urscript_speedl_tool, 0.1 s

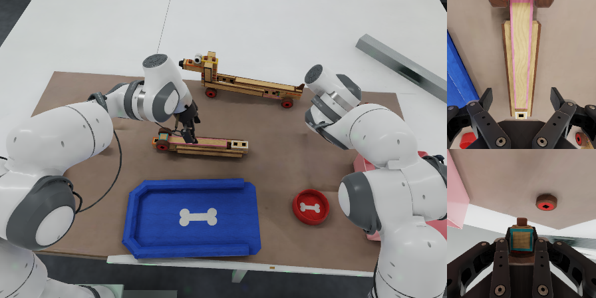R 552 856 671, 76 65 4, -22 19 96, 32. L -80 856 576, 27 96 -2, 6 0 100, 87. Camera 975, 2 86 51, 100 -2 0

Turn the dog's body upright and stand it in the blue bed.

speedl(in_tool([-0.067, 0.048, 0.114, 0.02, -0.29, -0.12]), a=5) # right
rq_move(254) # right
speedl(in_tool([0.000, 0.000, 0.000, 0.00, 0.00, 0.00]), a=5) # left
rq_move(0) # left
